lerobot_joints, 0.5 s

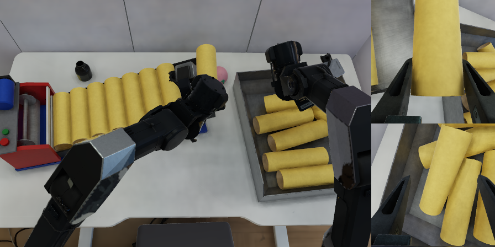R joints 13 125 -93 34 -38 75, 457 -338 174, 46 -54 -70, -88 -40 -26, 75. L joints -49 134 -107 10 23 -50, 427 -69 202, 77 -29 -56, -1 -90 44, 54. Camera -7 3 863, 47 -2 -88, -2 -100 1
{"right_j1.pos": 12.6, "right_j2.pos": 125.4, "right_j3.pos": -92.8, "right_j4.pos": 33.5, "right_j5.pos": -38.4, "right_j6.pos": 75.1, "right_grip.pos": 77, "left_j1.pos": -49.3, "left_j2.pos": 134.3, "left_j3.pos": -106.7, "left_j4.pos": 10.1, "left_j5.pos": 23.3, "left_j6.pos": -50.4, "left_grip.pos": 56}

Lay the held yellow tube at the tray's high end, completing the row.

{"right_j1.pos": 13.7, "right_j2.pos": 138.9, "right_j3.pos": -113.6, "right_j4.pos": 54.8, "right_j5.pos": -49.9, "right_j6.pos": 94.9, "right_grip.pos": 79, "left_j1.pos": -49.8, "left_j2.pos": 140.3, "left_j3.pos": -121.3, "left_j4.pos": 25.0, "left_j5.pos": 33.5, "left_j6.pos": -53.6, "left_grip.pos": 43}
